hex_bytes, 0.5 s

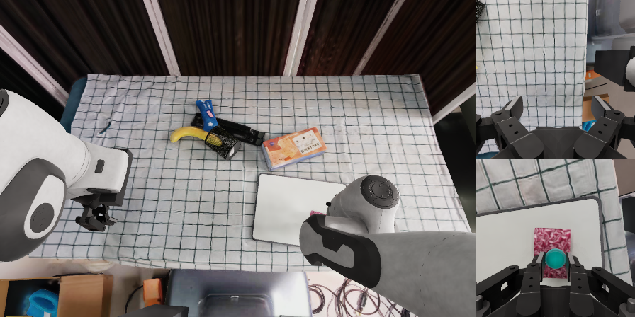R 260 803 143, 1 100 1, -30 1 -95, 26. L -262 544 147, 1 100 0, -5 0 -100, 85. Camera 857, -1 92 40, 100 1 0

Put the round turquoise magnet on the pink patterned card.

80180283E7F2801806FFC800800800800800800003
